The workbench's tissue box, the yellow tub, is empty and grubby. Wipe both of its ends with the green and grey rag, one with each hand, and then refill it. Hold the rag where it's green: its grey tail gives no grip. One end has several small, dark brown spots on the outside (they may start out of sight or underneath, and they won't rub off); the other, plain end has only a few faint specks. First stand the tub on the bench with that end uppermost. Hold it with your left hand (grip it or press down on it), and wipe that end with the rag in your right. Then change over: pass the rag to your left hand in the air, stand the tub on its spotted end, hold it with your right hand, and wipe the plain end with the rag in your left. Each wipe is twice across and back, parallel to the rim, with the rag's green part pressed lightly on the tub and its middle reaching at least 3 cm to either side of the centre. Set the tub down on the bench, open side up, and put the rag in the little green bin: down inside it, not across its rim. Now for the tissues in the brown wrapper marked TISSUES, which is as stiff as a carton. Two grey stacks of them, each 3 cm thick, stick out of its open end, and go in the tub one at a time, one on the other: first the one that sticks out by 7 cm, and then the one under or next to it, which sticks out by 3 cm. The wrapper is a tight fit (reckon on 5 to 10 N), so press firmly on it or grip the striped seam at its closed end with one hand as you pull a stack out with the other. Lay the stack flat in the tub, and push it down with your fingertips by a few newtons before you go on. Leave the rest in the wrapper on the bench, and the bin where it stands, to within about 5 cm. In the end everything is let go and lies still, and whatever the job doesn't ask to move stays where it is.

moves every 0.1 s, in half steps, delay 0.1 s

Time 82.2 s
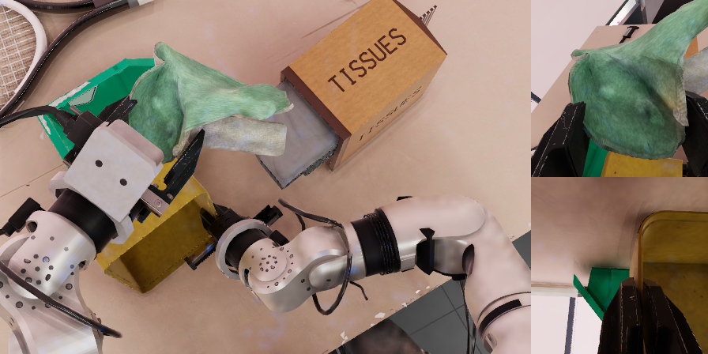C576 R480702293452567556424500435003e545667276 L479629295550528582578526443051e453646236

R492422498
R487438496496498507499
R491466496497498505499
R492486498
R491486500499500506499
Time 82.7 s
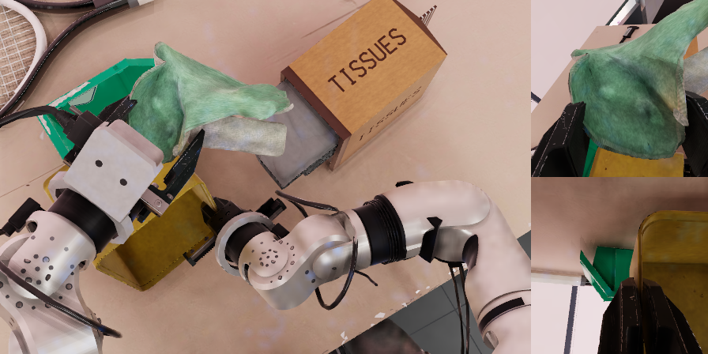C576 R480694293453568556425501434003e544663278 L479629295550528582578526443051e453646236

R489486499499500506499
R489486499499500506499
R491488500
R494492499
R496496498
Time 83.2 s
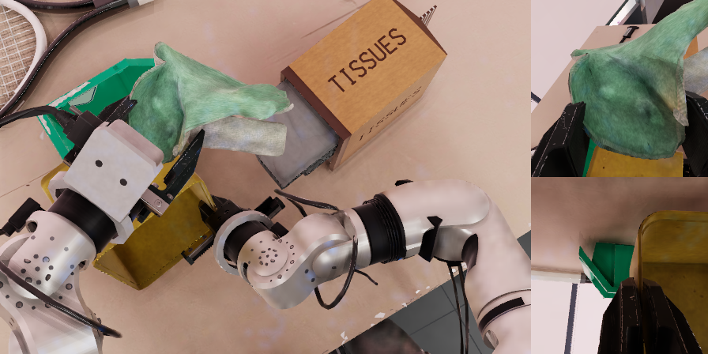C576 R480692293452568556424500435003e544663278 L479629295550528582578526443051e453646236

hold
hold
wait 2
R498500486485500504499
R496500471470500507499
R495500462457500510499
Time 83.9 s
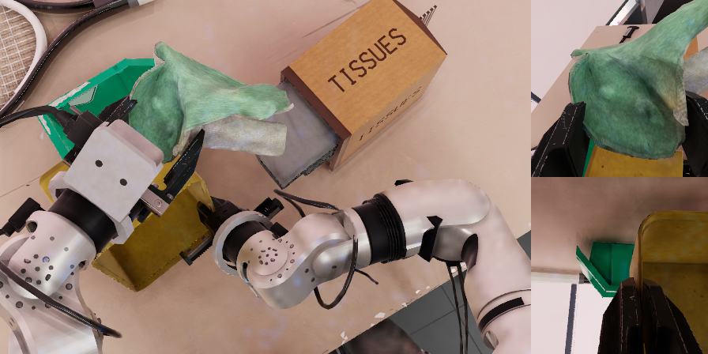C576 R479692292451569553424496435003e544663278 L479629295550528582578526443051e453646236

R498504459453500510499
R498502459451500509499
R499500462453500510499
R496498462453500510499
R498500463453500510499
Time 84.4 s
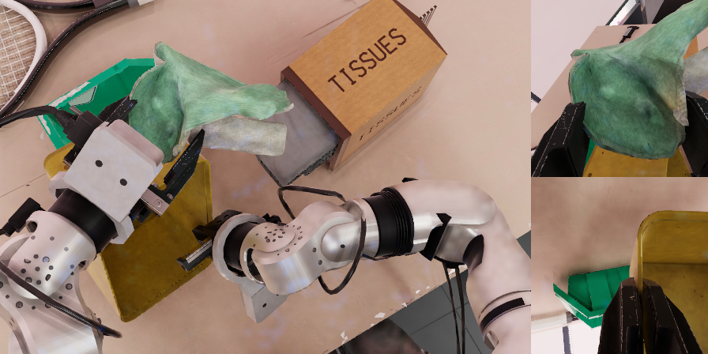C576 R478692284445578530426472439003e545663278 L479629295550528582578526443051e453646236

R498500463451500509499
R500500464451500509499
R501498462451500509499
R502498461452500507499
R503498459452500507499
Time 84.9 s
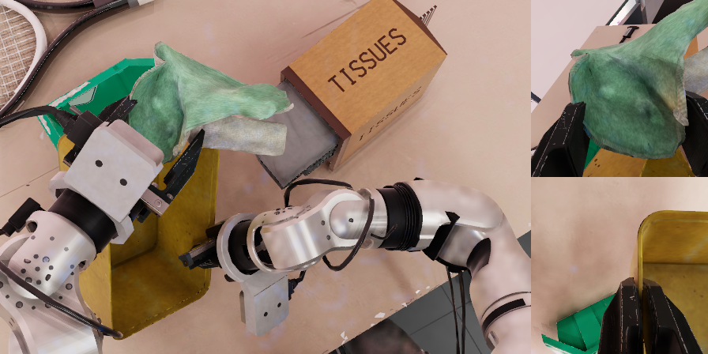C576 R477692274439579500429445456003e548666277 L479629295550528582578526443051e453646236

R503496459451500509499
R502496456451500509499
R500494455451500509499
R502492456451498509499
R504490457450498511499 Le493494492
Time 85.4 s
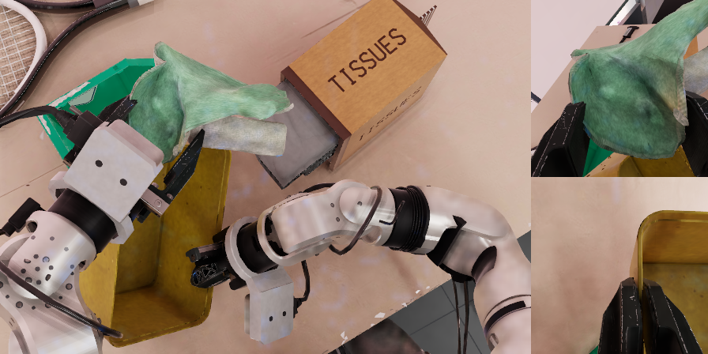C576 R477692266434571476432430479003e550669275 L479629295550528582578526443051e453646236

R506486461450498511499 Le494494490
R507482463450498511499
R508476466450498511499
R509474469452498512499
R512472472451498513499
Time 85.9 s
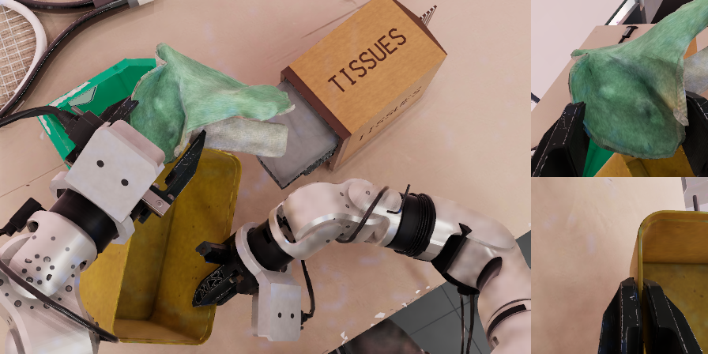C576 R478689259430556457436423503003e552672272 L479629295550529582578526443051e452645235

R512468475451498513499
R514464480449498513499
R515460483449498513499
R517456488449498513499
R518454491451498513499
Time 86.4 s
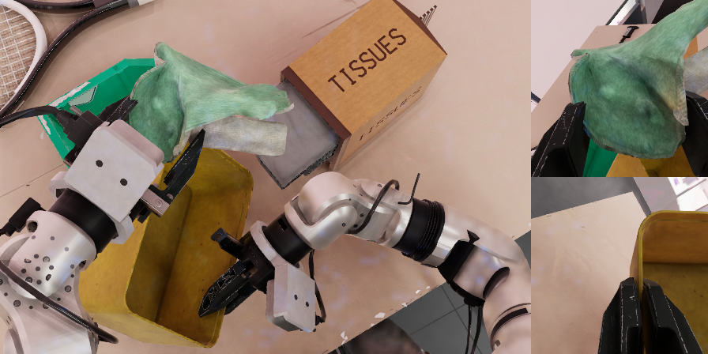C576 R480682254425531441443425534003e555675269 L479629295550528582578526443051e452645235

R521454495450498515499
R522454495450498515499
R523456498451498513499
R522454500451498513499
R521460504449500513499
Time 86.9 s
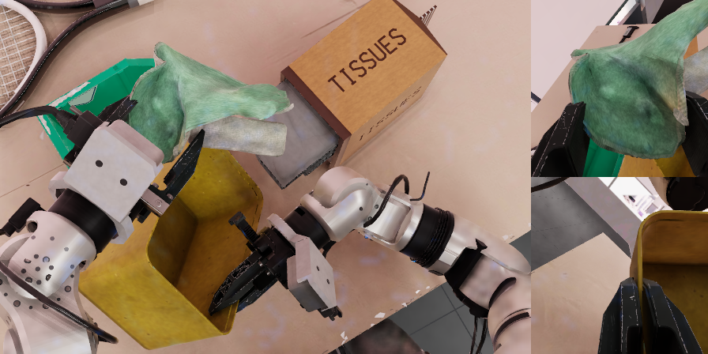C576 R483672253423502436450436558003e558678266 L479629295550528582578526443051e452645235

R521462506449500513499
R522468509451500513499 Le493494492
R523474512452500512499 Le494494490
R525482517452500512499
R525490521450500511499 L504502500
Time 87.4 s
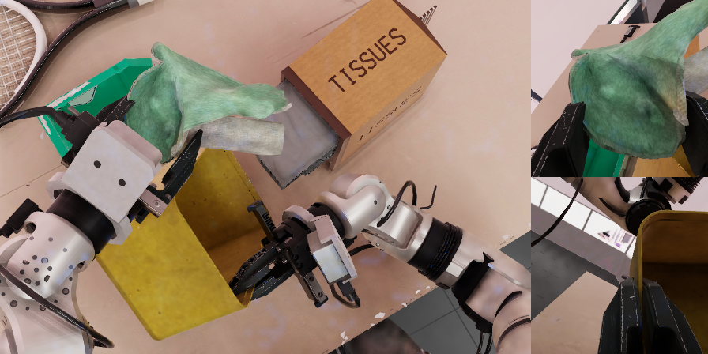C576 R487664256423475442455457578003e560680261 L479629295550529582578526444051e451644234

R523492525450500511499
R523492525450502511499
R521488524452502512499
R521484521452500512499
R516502517460498509499 L496522480493508496490
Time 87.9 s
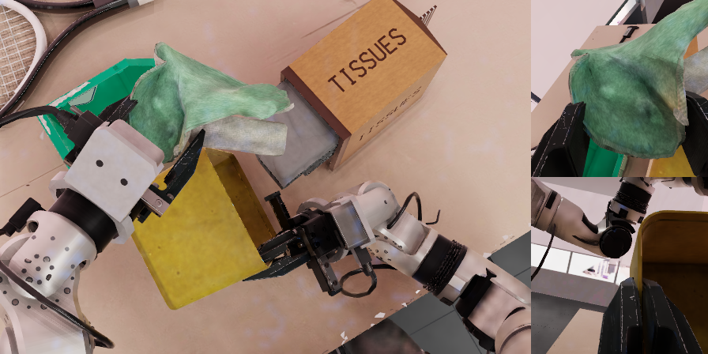C576 R491661262424452457459484590003e561683257 L479629295550528582578526443051e451645233

R513522511465498507499 L494546459486516493490
R510532507475498505499 L495550451484520492490
R508540502485500504499 L502544447487522491490
R506546496494500504499 L504546444485524490490
R505548494 L503546445485522490490
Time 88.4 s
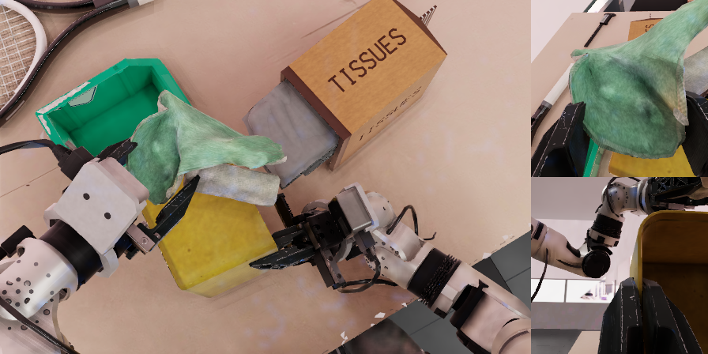C576 R493665265425442467459500591003e560684253 L477639286560534573573515433051e448649226

R504534493 L504546444487520491490
R504516493 L504544446487520491490
R502510492 L504538453488516492490
R502510492 L503532472496510496490
R502510492e511496505 L502532487
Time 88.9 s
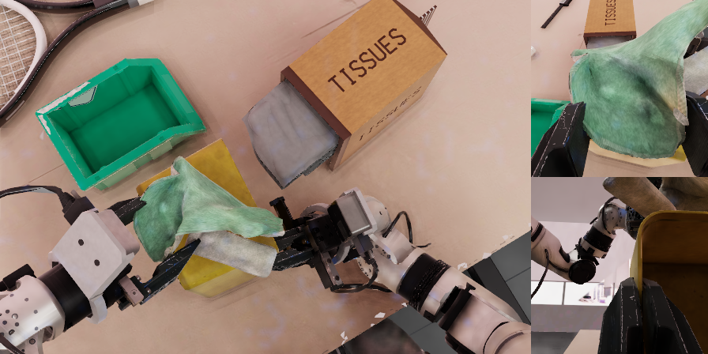C576 R493668265427440468460499592003e557685252 L477649276570538561565502424051e447655217

R502510492e512496508 L500528496
R501510489 L498520499
R499508493 L498516499
R500508496 L500516500
R500506496 L498518499
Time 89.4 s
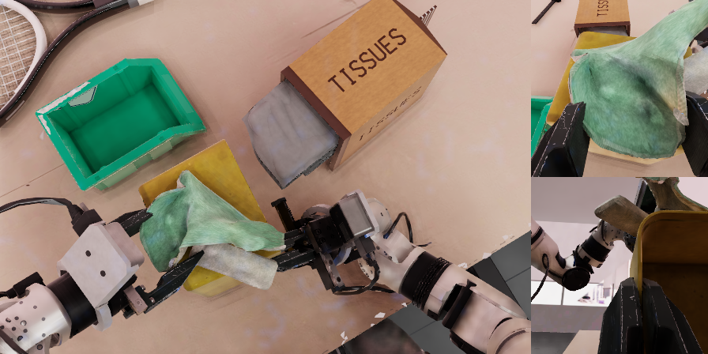C576 R493668265427440468460498592003e558685253 L478655274572537559563501422051e448659214

R500506496 L497518501
R499506497 L497518501
R502506496 L500520500
R502506496 L498518499
R502506496 L498516499
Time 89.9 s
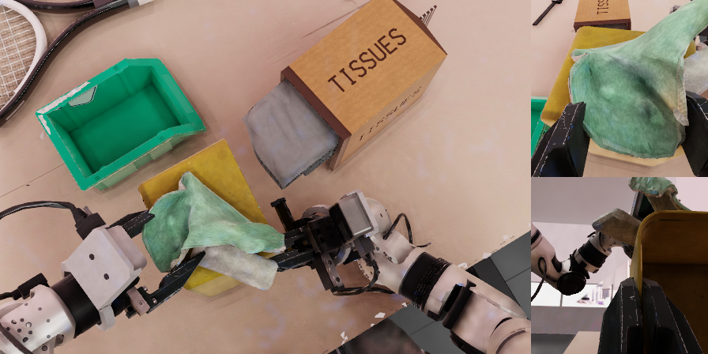C576 R493668265427439469461499592003e558685253 L478657275572536559562503422051e448661213

R500506496 L499512497
R500506496 L497512496
R500506496 L497512496494498499490
R502506496 L497512496
R502506496 L498510499
R502506496 L498508499
R502506496 L498508499
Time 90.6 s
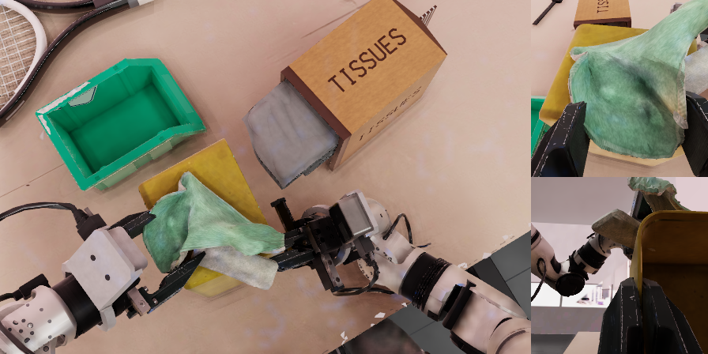C576 R493668265427439469461500592003e558685253 L478658275572536559562503422051e449661212

R502506496 L498506499
R502506496 L498506499
R502506496 L498506499
R502506496 L498506499
R502506496 L498506499
R502506496 L498506499
R502506496 L501506498
R502506496 L500506500
R502506496 L500506500
R502506496 L501506498
R502506496 L498504499
R502506496 L506506487495500497490
R502506496 L512506479494500495490
R502506496 L517506475493500492490
R501506498 L515506479494502495490
R500506500 L514506480494504495490
R500506500 L516506481493506492490
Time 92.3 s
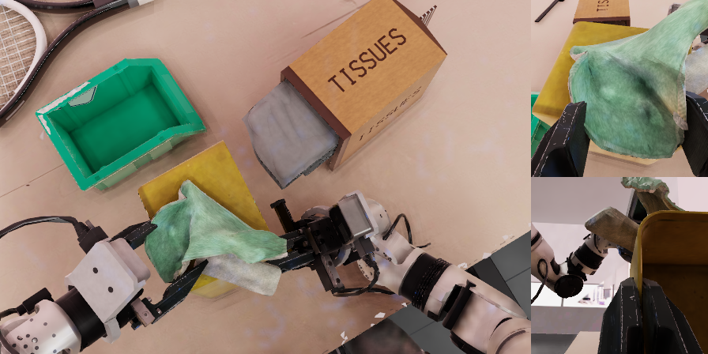C576 R493668265427439468460499592003e558685253 L478658272571535561565503424051e449663210

R500506500 L518506478493504492490
R500504500 L518506478493504492490
R500506500 L519506476493504492490
R500506500 L516506481492506494490
R500506500 L512506486492506494490
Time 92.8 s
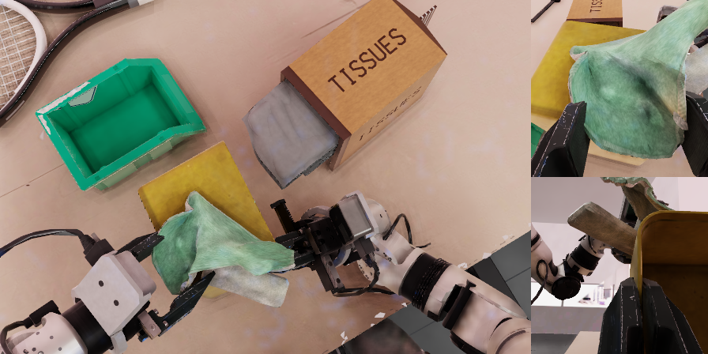C576 R493668265427439468460499592003e558685253 L480658269572534561565500424051e450664209

R500506500 L510506489494504495490
R500506500 L509506491494504495490
R500506500 L509506491493504496490
R500506500 L508506493493504496490
R500506500 L508506493493504496490
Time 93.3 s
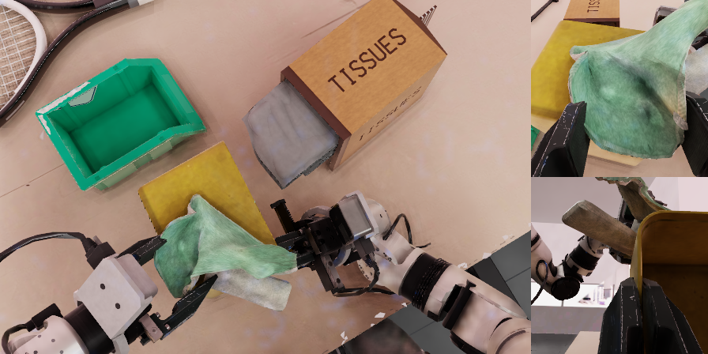C576 R493668265427439468460499592003e558685253 L481658269572534561565499424051e450664208

R500506500 L508506493495504497490
R500506500 L508506493495504497490
R500506500 L508506493495504497490
R500506500 L508506493495504497490
R500506500 L508506493495504497490
R500506500 L508506493495504497490
R500506500 L508506493496504496490
R500506500 L502508505494506495490
R500506500 L494510517495506497490
R500506500 L481510542495504497490
R502506496 L470510561
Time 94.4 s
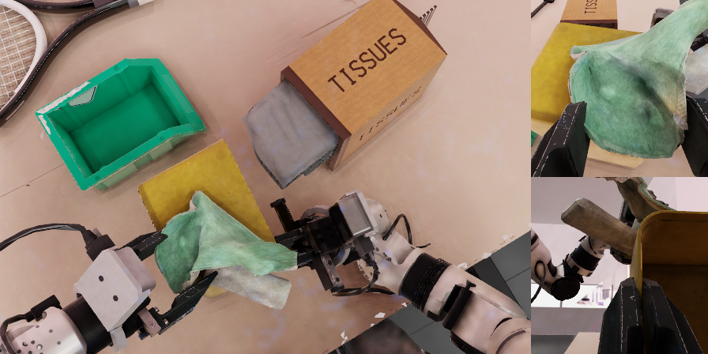C576 R493668265427439469461500592003e558685253 L481658270574534558562498421051e449663210

R503506495 L469512558494496499490
R503506495 L469514554494496499490
R504506493 L470514552496496500490
R504506493 L470512552
R504506493 L474512543
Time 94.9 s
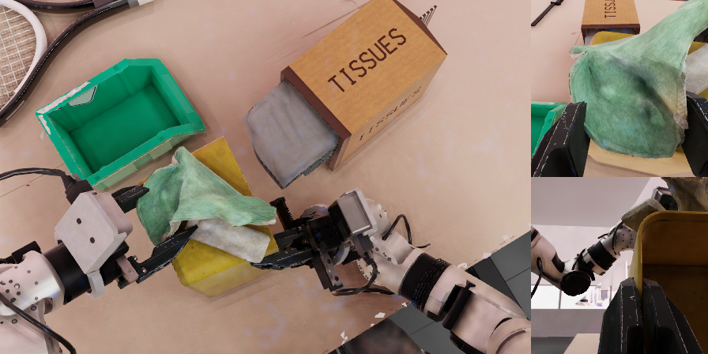C576 R493668266427439471462501592003e558685253 L476658281575533557561497421051e449660219

R504506491504496497499 L480512530
R504506491504496497499 L483510525
R504506491505496498499 L485510521
R504506488505496498499 L487508522
R504506488505494498499 L488508521e497484510
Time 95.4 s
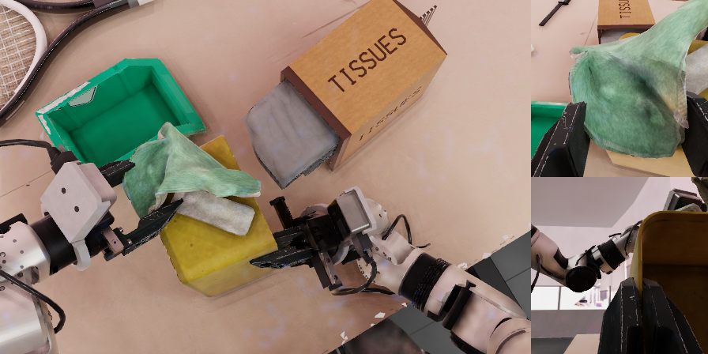C576 R492668266426439471462503592003e558685253 L472659288575533557561496421051e450657224

R504506488505494498499 L488508519e496482507
R504508488505494498499 L490508520
R505506489505496498499 L488508519
R504506488505496498499 L491508513
R504506488505494498499 L495508506
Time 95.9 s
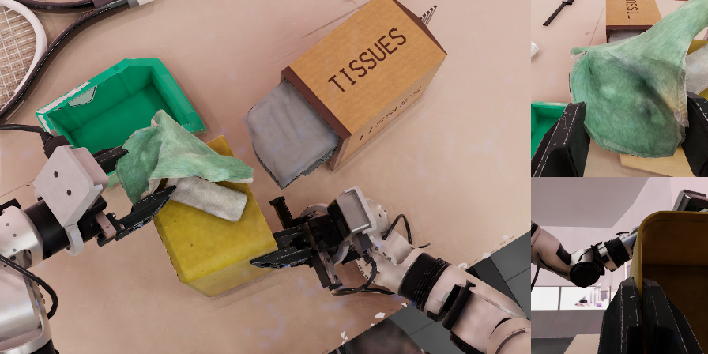C576 R492668266426439471462503592003e558685253 L471659291575533557561496421051e450655227

R504508488505494498499 L497506505
R504506488505496498499 L497506505
R504506488505496498499 L496506504
R504506488505496498499 L496506504
R504506488505496498499 L496506504
R504506488505494498499 L496506504
R504508488505494498499 L496506504
R504508488505496498499 L496506504
R505506489505496498499 L496506504
R504506488506496496499 L496506504
R504506488506496496499 L496506504
R504506488506494496499 L501506494
R504506488505494498499 L507506481
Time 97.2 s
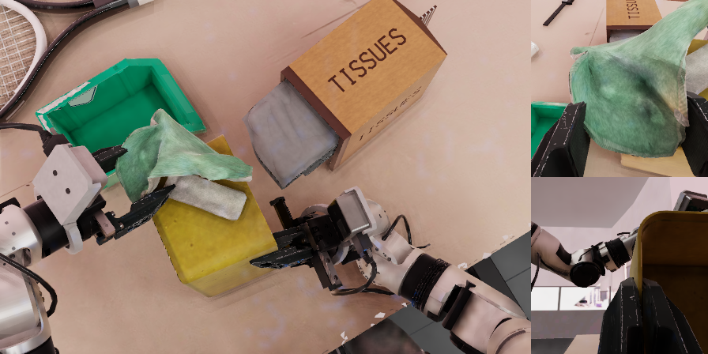C576 R492668266426438472462503592003e558685253 L470659291575533557561496421051e450655227

R504508488505494498499 L520506456
R504506491505496498499 L534506436
R503506495 L536508437495504497490
R502506496 L544506435493506496490
R502506496 L545506428494506495490
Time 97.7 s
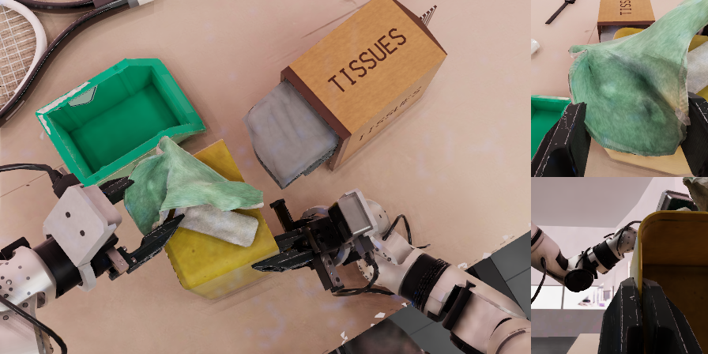C576 R493668265427439469460501592003e558685253 L473659284572534561565500424050e448657218

R502506496 L542506429493506496490
R501506498 L540504433493506496490
R500506500 L539506435493504496490
R500506500 L532504449493504496490
R499504502 L521502466495504497490
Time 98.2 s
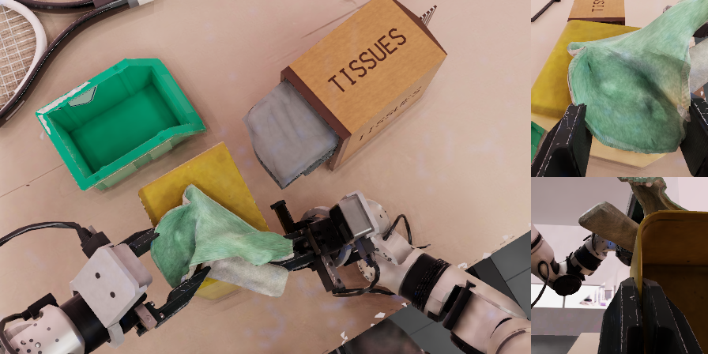C576 R493668264428439468459500591003e558685253 L480659270572534561565499424049e448661207

L504504496495504497490
L496506513495504497490
L480504544495502497490
L468504564
R501504498 L467508557
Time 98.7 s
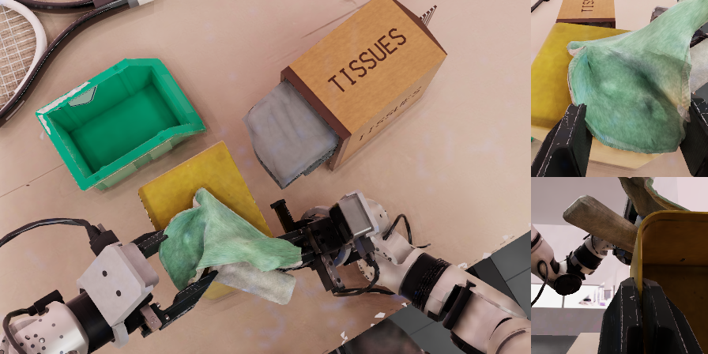C576 R493668265428439468460500592003e558685253 L481659272575534557561497421048e448660209

R499504497 L464510558
R499504497 L463508566
R502504496 L463510566
R502504496 L463510560
R502504496 L465510556
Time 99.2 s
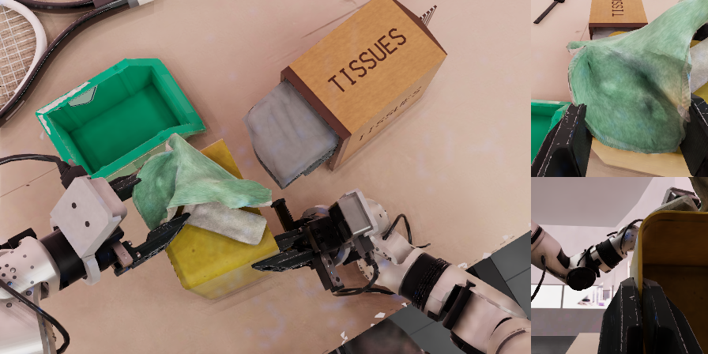C576 R493668265427439469461501592003e558685253 L474659285575534557561496421048e448657221

R503506495 L471510544
R503504495 L479510528
R503504495 L496508500
R504504493 L507506481
R504504493 L521504453
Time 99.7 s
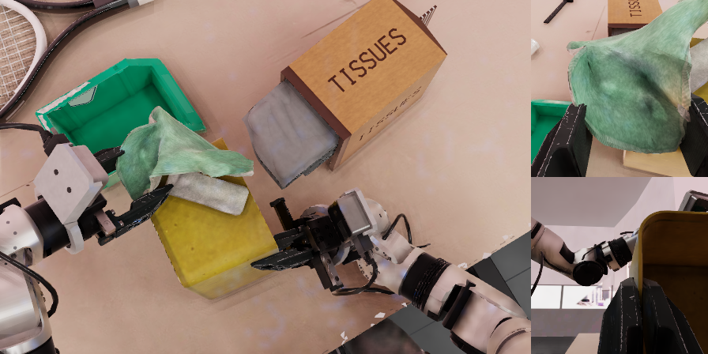C576 R493668266427439470461501592003e558685253 L470659292575534557562495422048e450654227

R503504495 L534504432
R502506496 L537504440496504498490e487508445
R501506498 L542504438496506496490e491504446
R501504498 L546504431496506496490
L546502431496508496490
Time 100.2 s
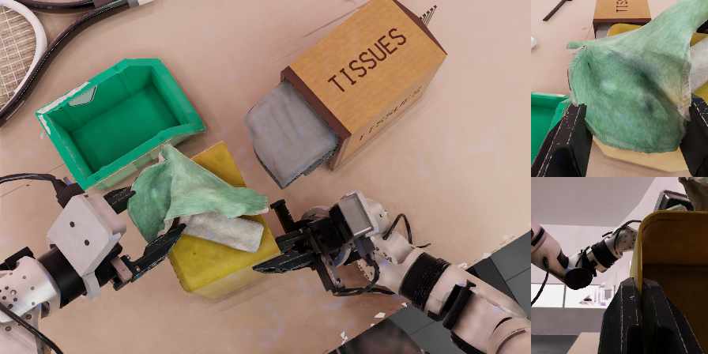C576 R493668265428439468460500591003e558685253 L473659282571535561565499424048e447657215

L544502435496506496490
R500504500 L538502441496506496490
R500504500 L528502453496504496490
R500504500 L520500470495504497490
R500504500 L512502479495504497490
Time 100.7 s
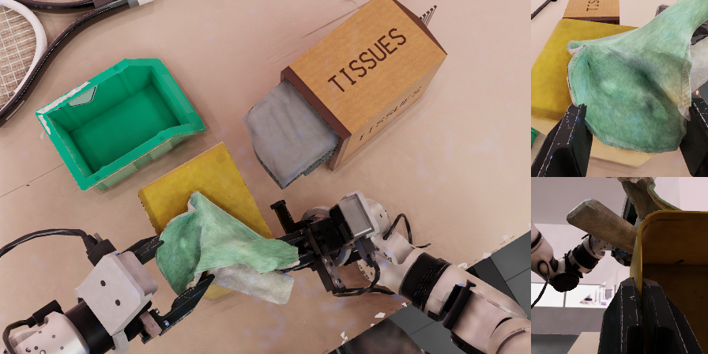C576 R493668264428439467459499591003e558685253 L481659269573534560564499423048e447658204

R500504500 L510504485495504497490
R499504502 L505504489495502497490
R499504502 L506470492495502497490
R499504502 L506438492495502497490
R500504500 L503444495
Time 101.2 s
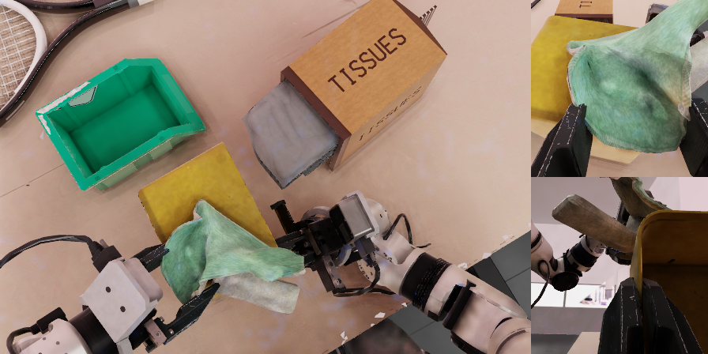C576 R493668264428439467459499591003e558685253 L482658267573537558563495423048e447658204

L501462498504500496490
L500482500504500496490
R499504502 L501482503508502497490
R499504502 L501484503507502499490
R500504500 L501484503507502499490
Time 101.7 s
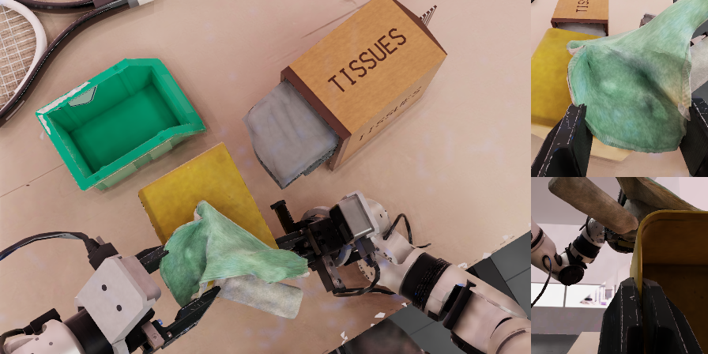C576 R493668264428439467459499591003e558685253 L482654266573537557563493423048e446654206

L501486503
L502490501
R499504502 L500494500
R499504502
R499504502
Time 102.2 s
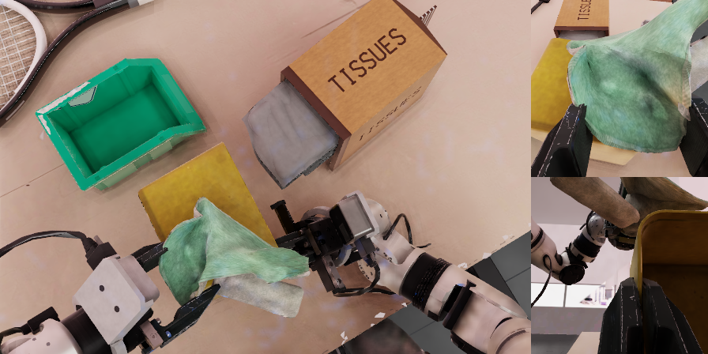C576 R493668264428439467459499591003e558685253 L482652266574536557562495422048e446654206

hold
hold
L499510502496498507490
L496518503494498513490
L496524504492498516490
L496526504493500514490
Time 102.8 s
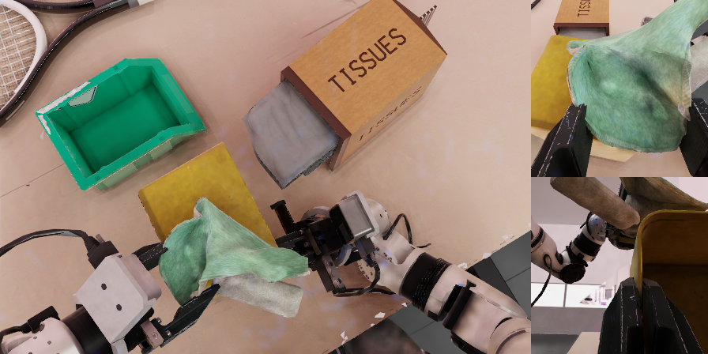C576 R493668264428439467459499591003e558685253 L482653266573539557563496422048e445653206

L496524503494500513490
L496524503494500513490
L498522504494500513490
L498518504495500511490
L497512501496498507490
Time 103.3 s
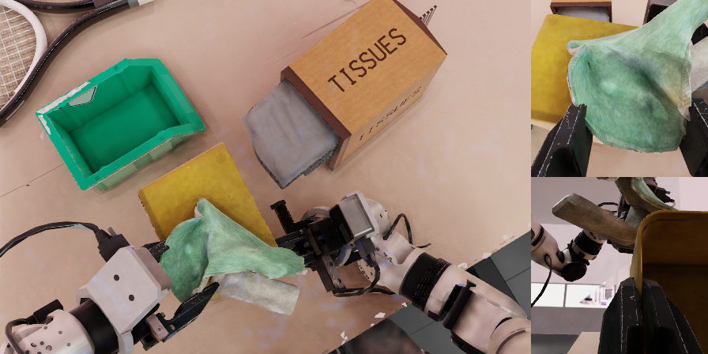C576 R493668264428439467459499591003e558685253 L482657267569547555563498422048e445652207

L497506501
L498506499
L498506499
L498506499
L497506501
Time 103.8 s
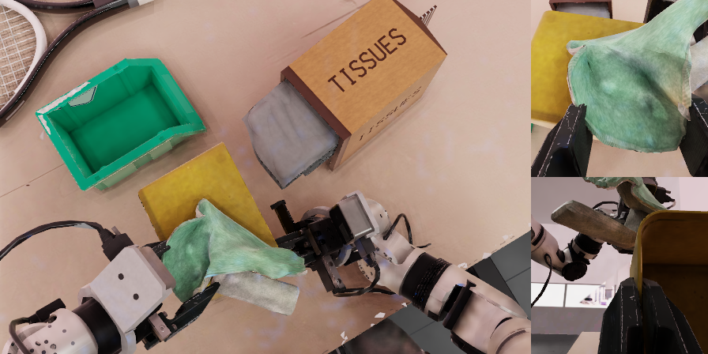C576 R493668264428439467459499591003e558685253 L482658267568549555563499422048e445651207

L497506501
L498504499
L498504499
L498504499
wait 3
L497502501491500509490
L497502501485500517490
L498504499487500513490
L499508497491500504490
L499508497
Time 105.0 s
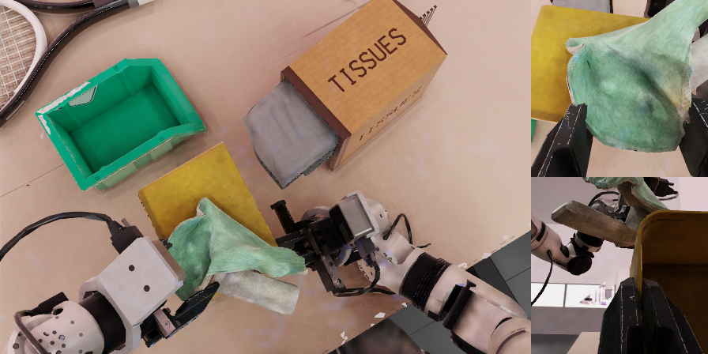C576 R493668264428439467459499591003e558685253 L482658267564557552562501422048e444648210

hold
hold
hold
hold
hold
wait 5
